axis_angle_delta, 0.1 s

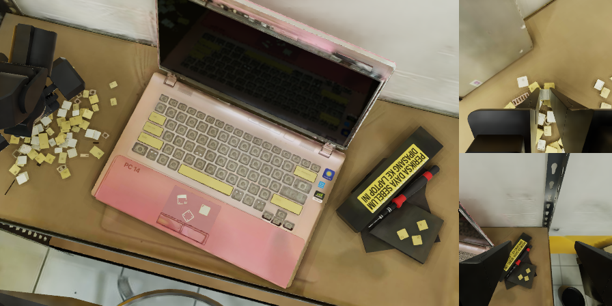R 356 -311 263, 74 1 -67, 0 -100 -1, 85. L 361 404 17, 20 38 -90, 83 -56 -5, 12. Camera 127 -4 877, 27 7 -96, 25 -97 0

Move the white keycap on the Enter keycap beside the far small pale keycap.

right rotation: 0.70 -0.71 0.13 0.1
left position: 0.0 0.0 0.0; gripper: 0.9
